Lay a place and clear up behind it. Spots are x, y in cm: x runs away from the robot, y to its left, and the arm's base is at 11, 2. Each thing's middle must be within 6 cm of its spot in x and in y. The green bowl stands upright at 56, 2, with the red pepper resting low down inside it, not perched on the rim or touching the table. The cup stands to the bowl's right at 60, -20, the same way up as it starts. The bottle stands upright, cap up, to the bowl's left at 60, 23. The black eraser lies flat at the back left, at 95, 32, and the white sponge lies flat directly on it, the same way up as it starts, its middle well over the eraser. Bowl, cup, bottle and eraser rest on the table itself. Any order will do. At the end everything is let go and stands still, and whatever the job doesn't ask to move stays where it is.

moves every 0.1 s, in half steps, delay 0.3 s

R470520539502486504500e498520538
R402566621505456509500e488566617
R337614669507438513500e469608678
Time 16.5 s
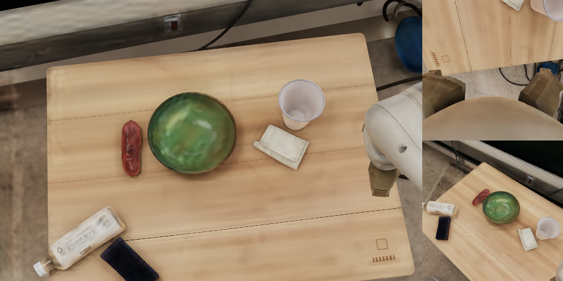C570 R577781344506599513502513401164e593682252

R342614631503448512500e461598655
R416566554499476506500e474552576
R479520512
hold
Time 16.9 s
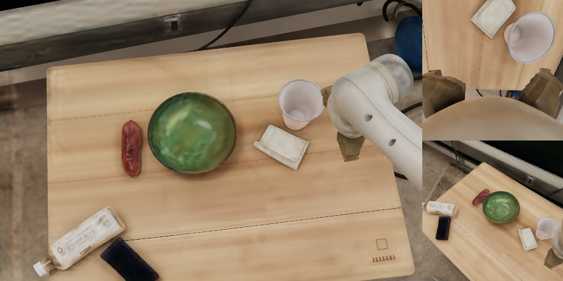C570 R558793367495598518531519407164e591692269

hold
hold
R500512504500500500460
R499524506500500500460
R498530504500500500460
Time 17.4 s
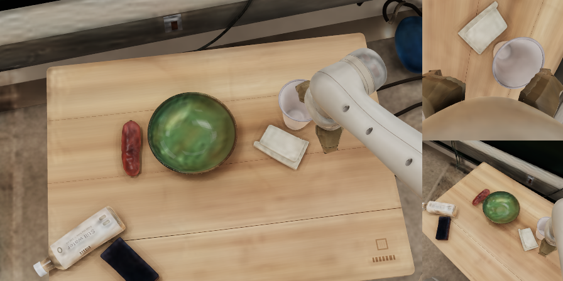C570 R551799371493598518537519409164e588698278

R498530504500500500460
R498532504498500500460
R498534504498500500460
R497532506500500500470
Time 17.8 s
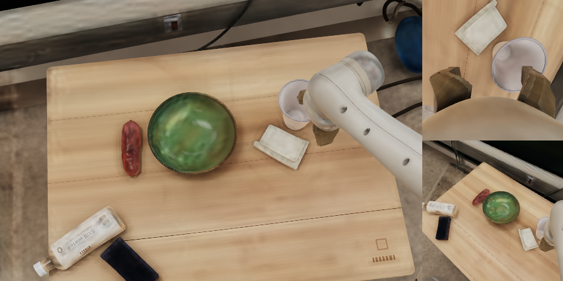C570 R551802372493598518537520409108e588700280

R498526504500500500486
R498518502
R500514502
R500508502500500500460
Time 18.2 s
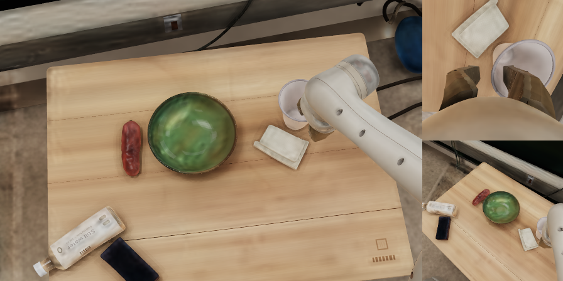C570 R550808373493598518537519409055e588703282

R500504500500500500460
R500502500500500500462
R500502500500500500481
R500502500500500500492
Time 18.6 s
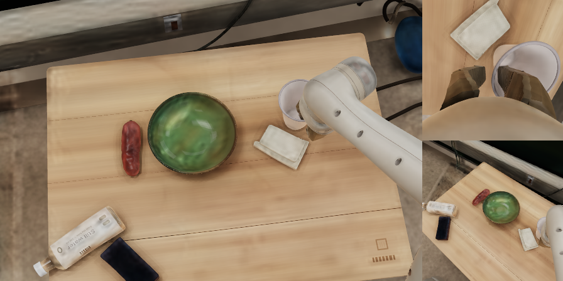C570 R550811374493598518537519409028e588704283

R500502500500500500492
R500502500500500500493
R500468500
R500434500
R503398486
R509386467
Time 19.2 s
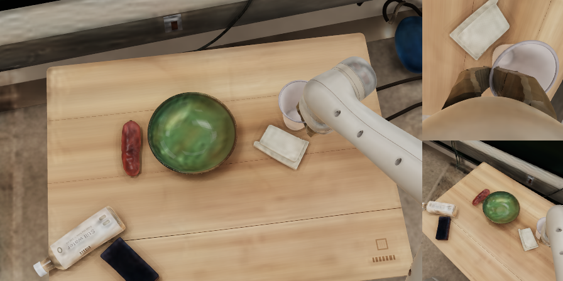C570 R550810373493598517537519409008e588703282

R519396454
R521412446
R515448467
R511478491
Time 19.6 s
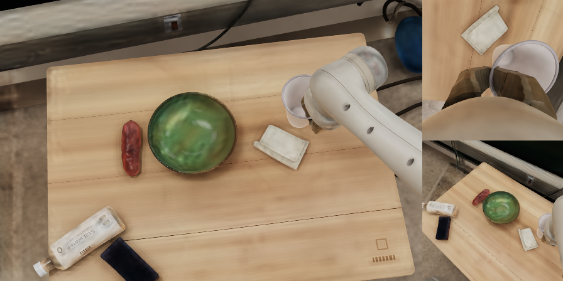C570 R551793368492598517537518409007e588695275

R500494498
R500496498
R500496498
R500496498
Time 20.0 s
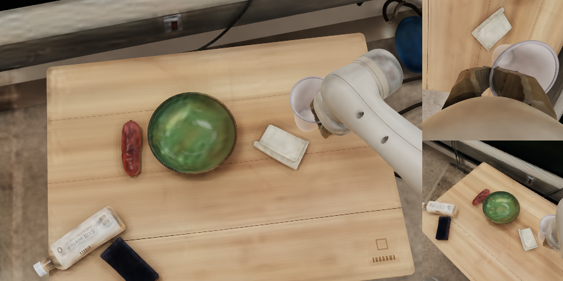C570 R553785363493598518537519409007e589689268

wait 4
R508512481e509502487
R527544432498502500493e533504453
R548576378e555508413
R553586344e565510388
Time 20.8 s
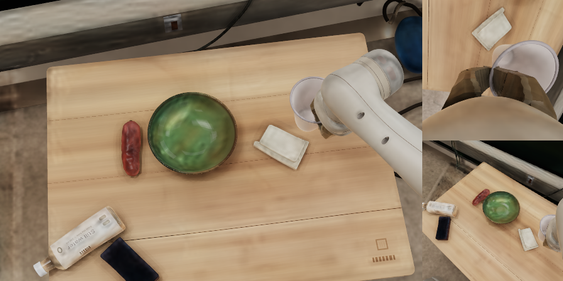C570 R553785362492598518537519409007e591689265

R545574348e557510387
R530546394500502500493e536506417
R517520453e516504459
R505506490
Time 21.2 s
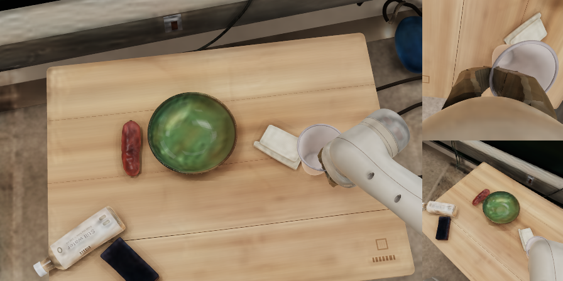C570 R558799338493598517538519409007e599690252

R500502500
hold
hold
R500514500
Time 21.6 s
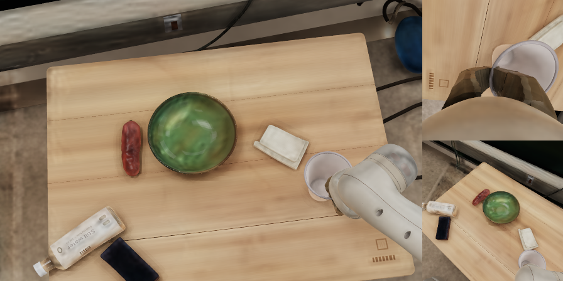C570 R561803328493598517537519409007e603691243

R500526500
R500532498
R498532500
R498522500
R498516498
R500514500
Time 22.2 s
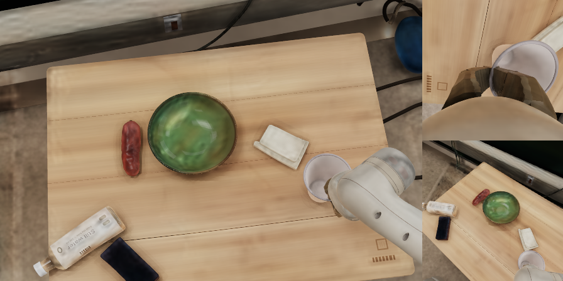C570 R561807329493598518537519409007e604693244

R500510500500500500539
R500506500500500500539
R500502500500500500527
R500502500500500500507
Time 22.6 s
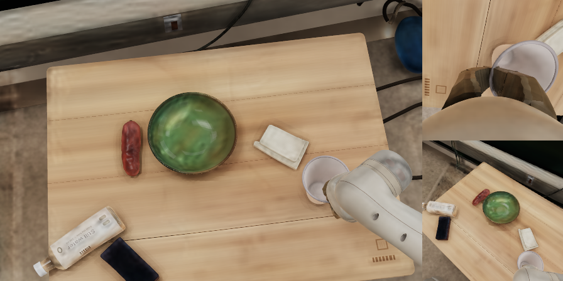C570 R561810328493598518537519409013e604694246

hold
hold
hold
R503460492
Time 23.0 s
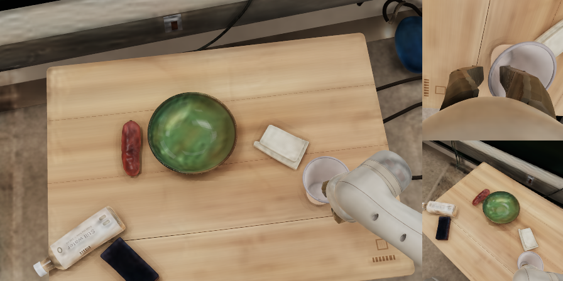C570 R561810329493598518537519409045e604694245

R508418485
R495400487502494496540
R481404492505488494540
R482442498504490496531
R498478500502498498512
R502496498
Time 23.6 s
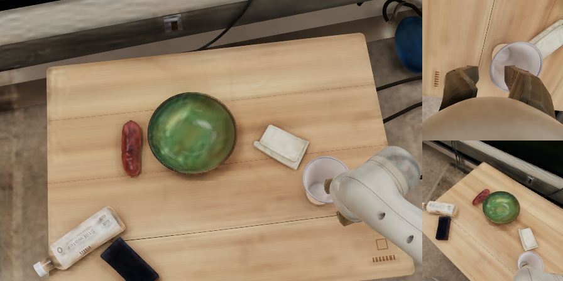C570 R560797326493598517540518410070e602688239

hold
hold
hold
hold
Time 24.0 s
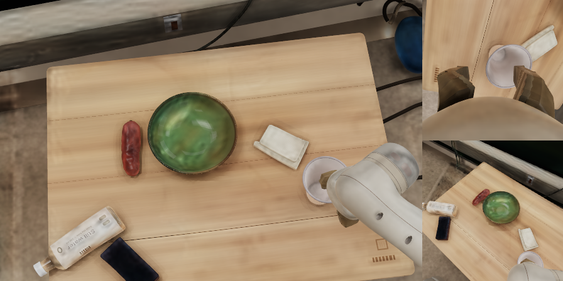C570 R558792325493598518543519412091e599685238

hold
R486506503500492498500e497502512
R447524507501474490500e490508545
R392548514504448482500e477516590
R338566510508424479500e457524630
R295576500512404475500e432528656
R263576481518390476500e407534672
R243572453522382480500e381538673
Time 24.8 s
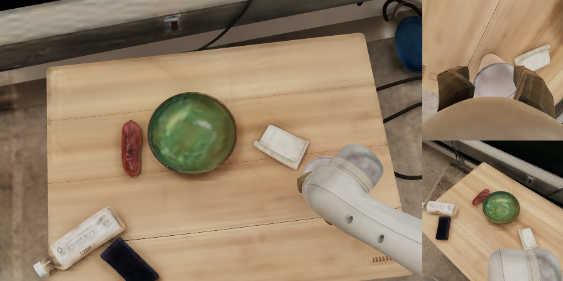C570 R546798327499598520565516426091e595686249

R243566421523378486500e360538661
R255554392523380492500e345538642
R286542370522390498500e346534616
R328532369518406504500e359530587
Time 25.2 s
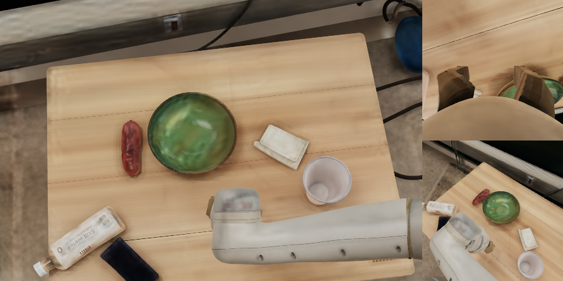C570 R500812322494594535600507496091e577692279

R377522385512428503500e386524559
R429512425506456503500e426516535
R469506465502482502500e466508515
R493504489
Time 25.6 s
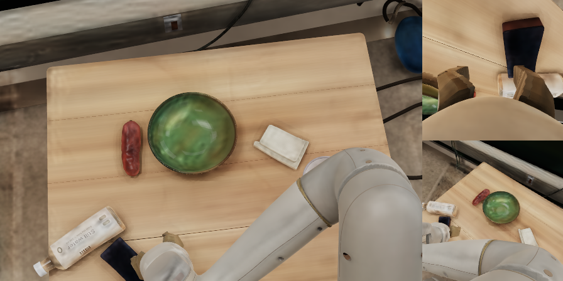C570 R462819300469588537577501564091e551698300

R496504496
R498502496
R498502496
hold
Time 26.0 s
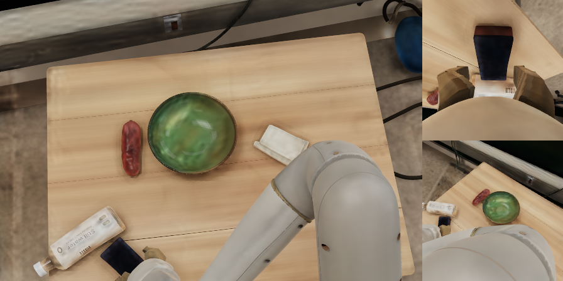C570 R456820293463587534568500573091e543700304

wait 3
R500512500
R500524500
R502532498
R502532498
R502532498
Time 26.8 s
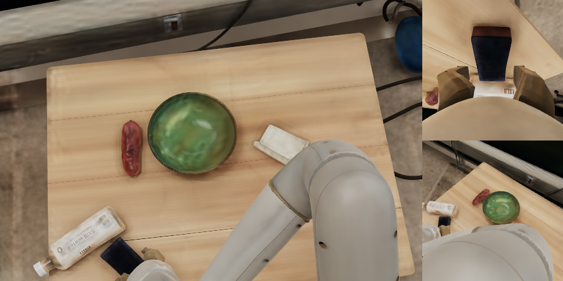C570 R455821293462586534568500574091e543701305

R502532500
R500524500
R500518500
R500514500
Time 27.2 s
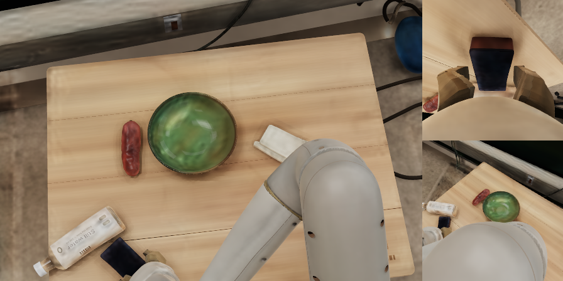C570 R455827292462586534567500574091e540707308

R502508502500500498460
R502504502500500498460
R500502502500500500460
R502500502500500500460
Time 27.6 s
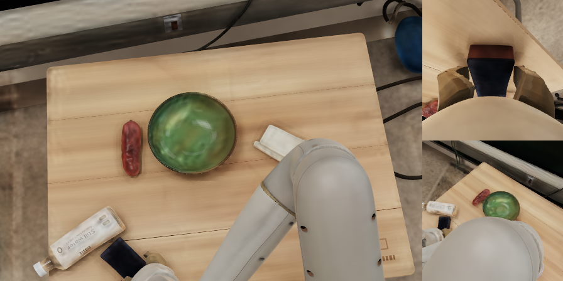C570 R455830292463587533567500574084e539710310

R502502502500500500460
R502502502500502500460
R502468502
R502434502
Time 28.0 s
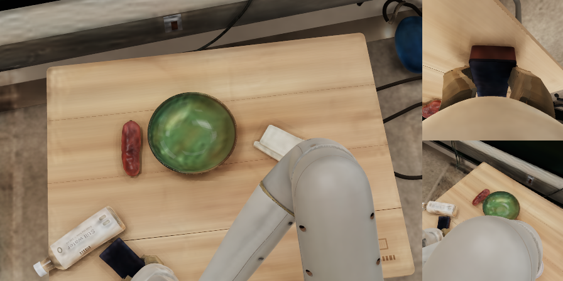C570 R455831292463587533567500574069e539710310

R499396506497500494490
R501380508491502485490
R492376517506492501490
R490388515516482518490
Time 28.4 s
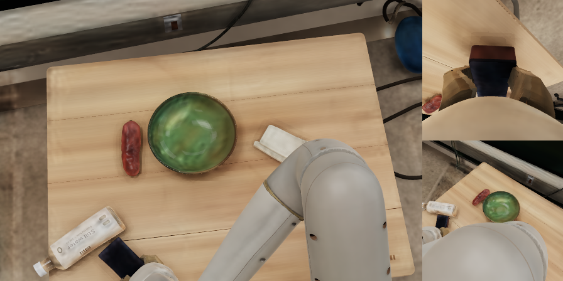C570 R456823291465589531567501574069e542702305

R507438511511490511490
R509478511
R502496502
hold
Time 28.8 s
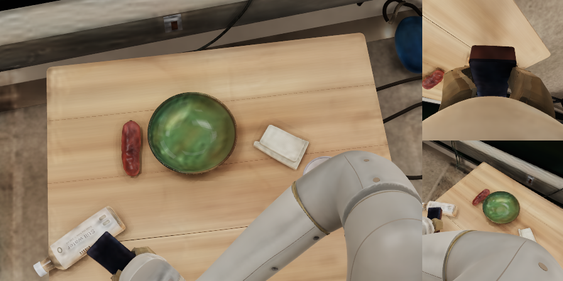C570 R455802292461587529561501579069e550683289

hold
R496496502e500500500
R483494510498500502490e497506508
R466492523496502504490e494516518
R452494536494502503490e487524529
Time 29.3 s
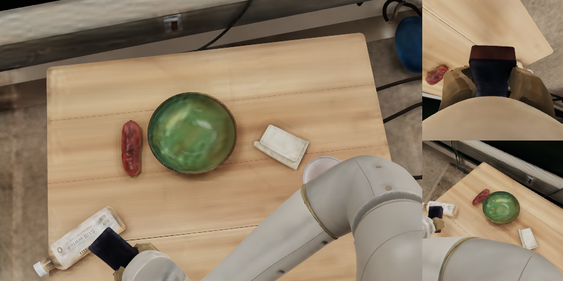C570 R455801292461587530561500579069e552681286

R441494548494500503490e482532538
R432494562491500505490e480538544
R428496575491502505490e475544548
R427502589491502505490e469550551
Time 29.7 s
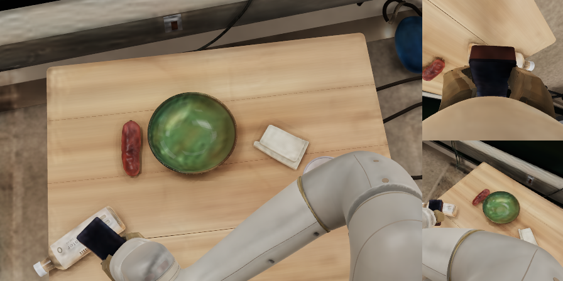C570 R448799299459587529561503579069e551684290

R428508601492502503490e464556555
R432516616492502503490e461560554
R440526625494502503490e459564554
R449536632494502501490e455566552
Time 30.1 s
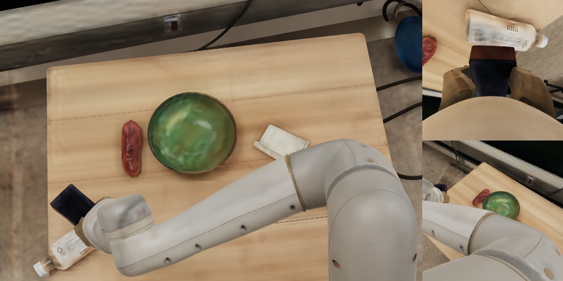C570 R433797317456587525562509578069e546693299

R459544635e453568550
R468552638498502500490e451568545
R481558635500502498490e450568539
R489560630502502496490e450568535
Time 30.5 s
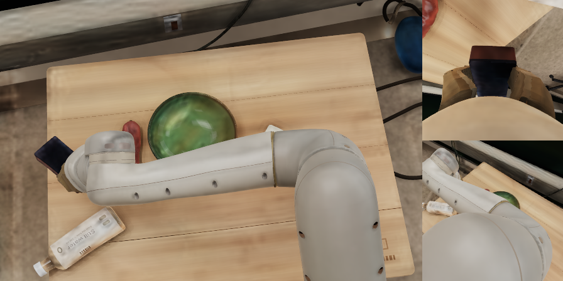C570 R422801345455586522562512578069e538705309

R496560622504502496490e453564532
R503560613504500496490e455560526
R508556601505498494490e458556522
R510548587505498494490e460550518
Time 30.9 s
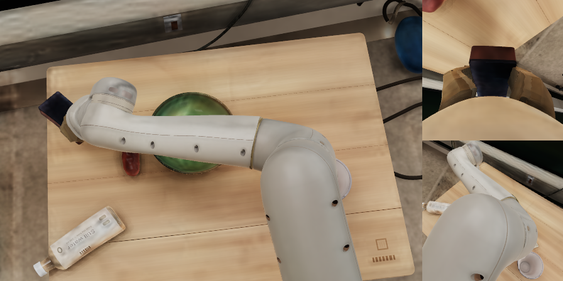C570 R420810374456586525563509577069e530718316

R511542571505500494490e467544513
R510534557505500494490e473536509
R506526539504498496490e479526506
R502518522e487516505
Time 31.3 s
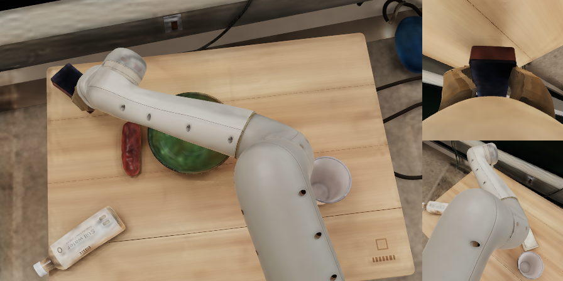C570 R422819396459587529562504578069e522728320

R499510508e494508501
R500504500
R498502500
hold
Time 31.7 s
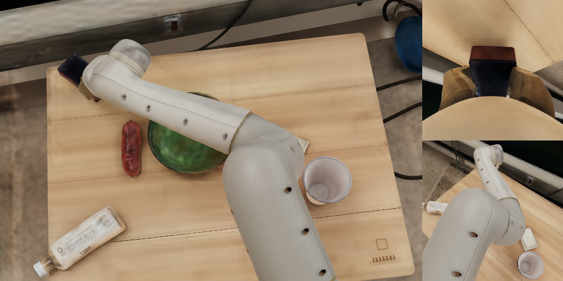C570 R424822403461587530562500579069e519732322

hold
R500514500
R500526500
R500532500
R500532500
R500522500
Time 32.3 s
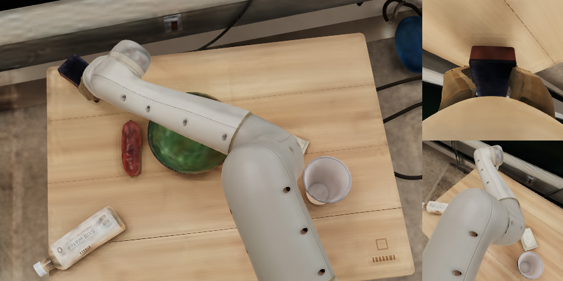C570 R424824403460587530562501579069e518733322

R500516500
R500512500
R500510500500500500522
R500504500500500500522
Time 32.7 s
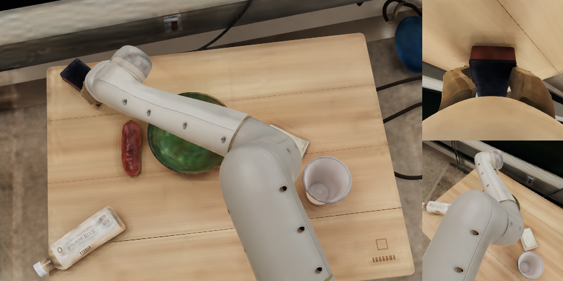C570 R424829403460587530562501579069e518736322

R500502500500500500516
hold
hold
hold
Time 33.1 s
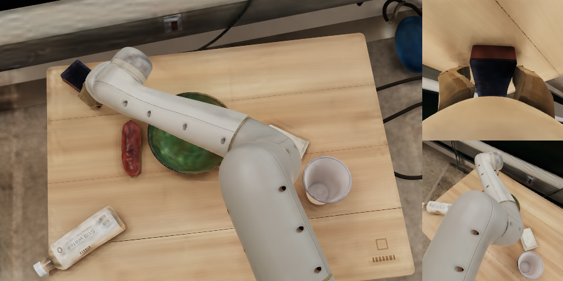C570 R424830403460587530562501579088e518737322

hold
R500464500
R500428500
R518394500494506499467
R539386496486512499467
R559388494480518500481
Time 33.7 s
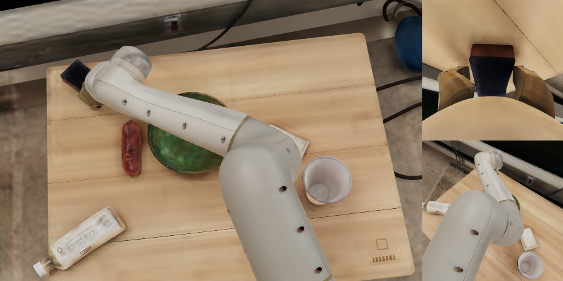C570 R424827403461587530562501579089e518735322

R571396491476520500500
R573406493474520501500
R563414494472522503500
R536450500484514502500
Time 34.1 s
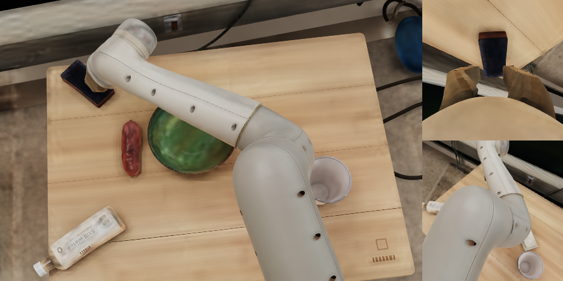C570 R432808400465591521568510572056e523724320

R510482505
hold
hold
R536510498494502501500e522504498
